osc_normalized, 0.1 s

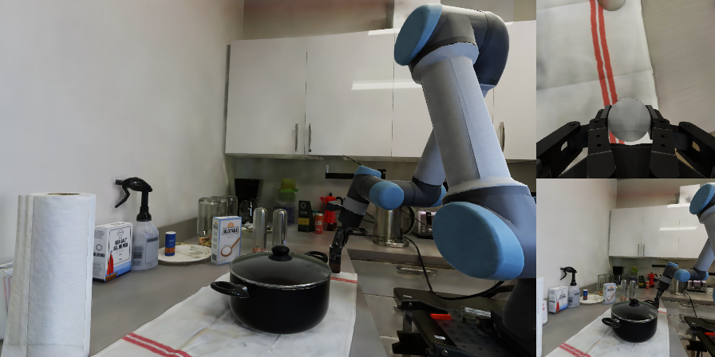R 349 -383 83, 31 -10 -95, -31 -95 0, 37. Camera 401 528 320, 21 -98 0, -98 -21 4

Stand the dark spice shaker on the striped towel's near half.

[0.000, 0.001, -0.010, 0.000, 0.000, 0.000, 1.00]
